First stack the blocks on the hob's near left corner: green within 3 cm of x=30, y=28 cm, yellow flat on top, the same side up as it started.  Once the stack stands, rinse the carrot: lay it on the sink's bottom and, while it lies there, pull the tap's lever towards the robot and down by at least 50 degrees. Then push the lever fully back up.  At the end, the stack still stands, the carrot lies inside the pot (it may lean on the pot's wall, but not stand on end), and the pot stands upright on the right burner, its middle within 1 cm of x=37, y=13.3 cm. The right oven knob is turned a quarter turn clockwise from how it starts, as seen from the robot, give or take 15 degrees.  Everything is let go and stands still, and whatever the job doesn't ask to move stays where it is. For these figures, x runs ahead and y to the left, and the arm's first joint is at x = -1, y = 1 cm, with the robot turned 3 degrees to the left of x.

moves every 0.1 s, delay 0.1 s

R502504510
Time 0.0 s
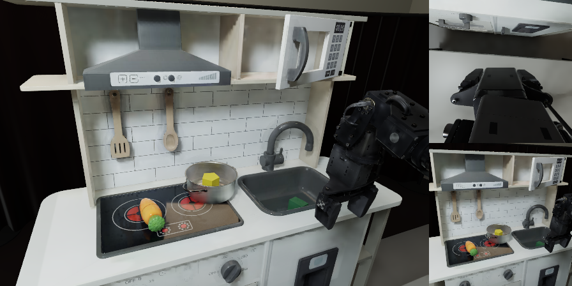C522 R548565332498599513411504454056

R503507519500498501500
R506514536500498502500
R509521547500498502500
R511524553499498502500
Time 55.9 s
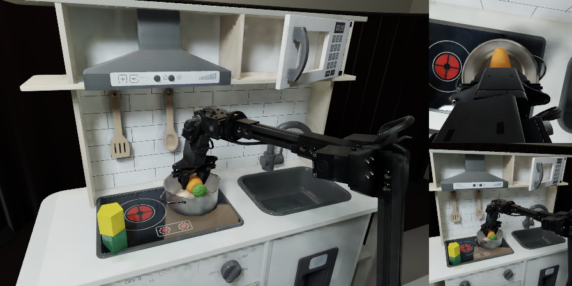C522 R491582380483594528415500447034

R502516498
R501510498499500499514
R501506498498500499514
R502503499499500499512
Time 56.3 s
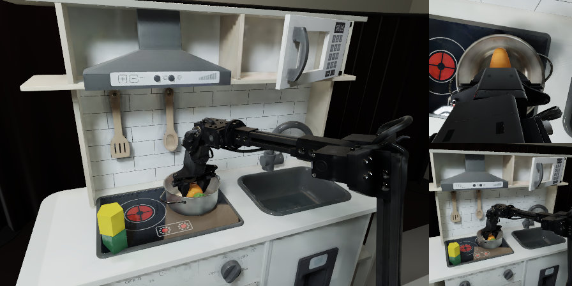C522 R491586379483594528415500447040

R501503499
R501503499
R501504499
R501503498
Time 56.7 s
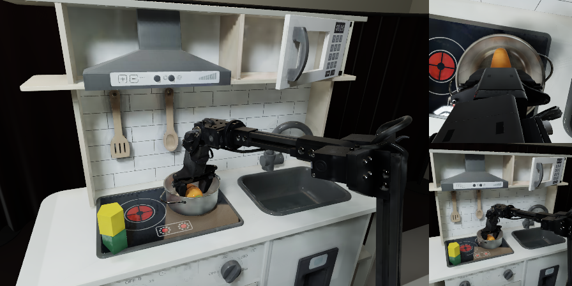C522 R491586379483595528415500447047

R501502499
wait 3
R501488499
R501476499
R500466499502499500500
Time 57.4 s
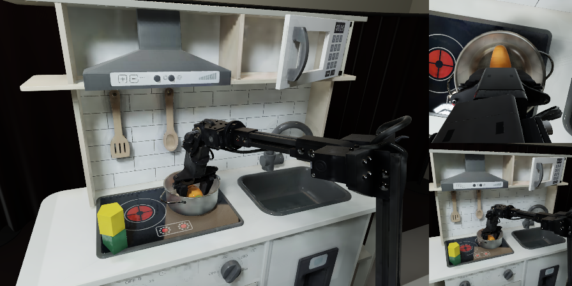C522 R492586379485595526415500447047

R500461500504499500500
R506468492506496509500
R510472484509493520500
R517474479512495525500
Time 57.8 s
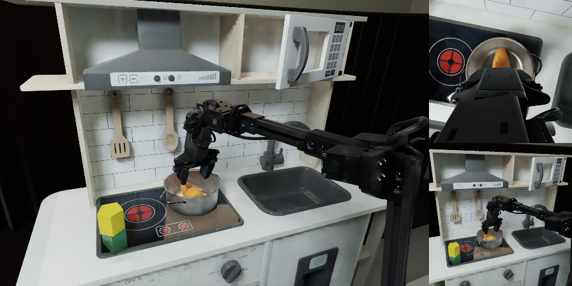C522 R491576376478593529418499443047

R521475480513499526500
R524480479514501524500
R523483479515503523500
R523490476516505522505
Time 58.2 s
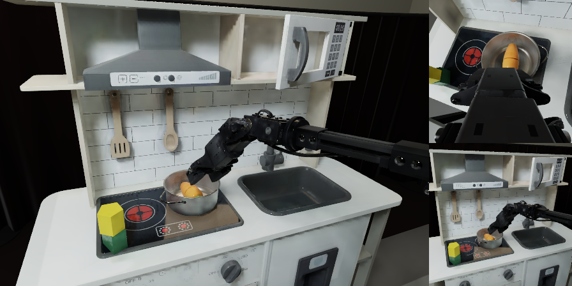C522 R497571367447574541425481437047

R523494475517506521505
R523501472518507519500
R523505470519509518500
R524517463519508514505
